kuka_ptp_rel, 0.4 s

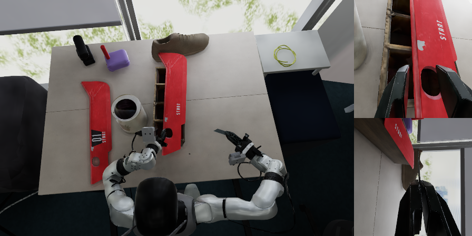R joints -24 -116 52 15 -4 -66 -34, 270 -253 217, 74 63 -22, 23 7 97, 2. L joints -52 33 -35 -34 -105 25 85, 315 16 152, 82 -28 -50, -12 -93 34, 30. Camera 47 -48 1059, 34 -1 -94, -5 -100 -1

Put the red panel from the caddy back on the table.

R: GRIP(0.0)
L: PTP_REL {A1 -0.04, A2 -0.23, A3 -0.30, A4 0.08, A5 -0.07, A6 -0.80, A7 0.25}
L: GRIP(29.1)
